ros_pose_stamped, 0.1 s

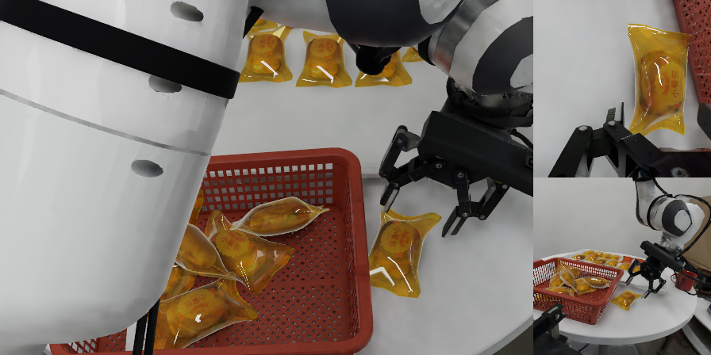R 506 -172 45, -28 38 -88, 13 92 36, 73. Camera -97 -209 855, 61 21 -76, 19 -97 -12
pose: {position: {x: 0.5058, y: -0.1716, z: 0.0452}, orientation: {x: -0.036, y: -0.968, z: -0.193, w: 0.154}}
gripper: {position: 0.0728}

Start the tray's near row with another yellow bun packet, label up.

pose: {position: {x: 0.4997, y: -0.1606, z: 0.0174}, orientation: {x: -0.043, y: -0.967, z: -0.194, w: 0.162}}
